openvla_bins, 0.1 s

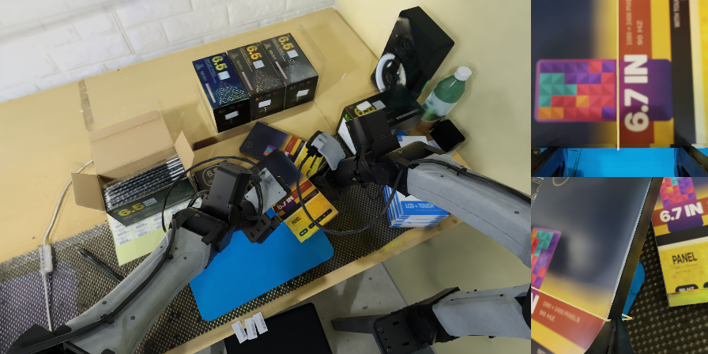R 108 9 673, -59 17 79, 57 -60 56, 0. L 9 75 662, 53 0 85, 60 70 -38, 65. Camera 701, 0 -45 -90

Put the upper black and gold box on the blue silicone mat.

129 140 126 129 130 135 0 129 139 128 129 131 135 167
